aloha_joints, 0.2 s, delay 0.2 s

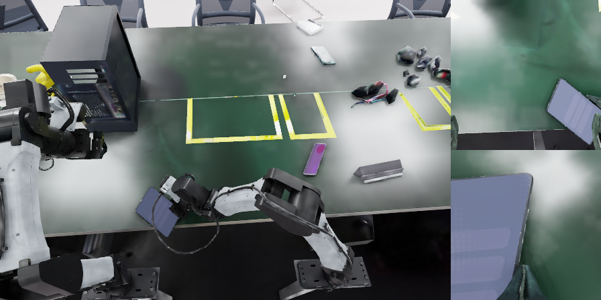R joints 63 127 73 12 2 2, 254 181 13, 37 65 -66, 87 -49 0, 0. L joints 13 77 98 -84 5 12, 274 357 306, 46 1 -89, 0 -100 -1, 98. Camera -109 17 837, 56 -3 -83, -5 -100 0
[0.222, 1.342, 1.702, -1.463, 0.090, 0.205, 1.00, 1.108, 2.211, 1.276, 0.210, 0.041, 0.035, 0.00]

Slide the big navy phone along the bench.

[0.222, 1.342, 1.702, -1.463, 0.090, 0.205, 1.00, 1.171, 2.222, 1.297, 0.208, 0.118, 0.096, 0.00]
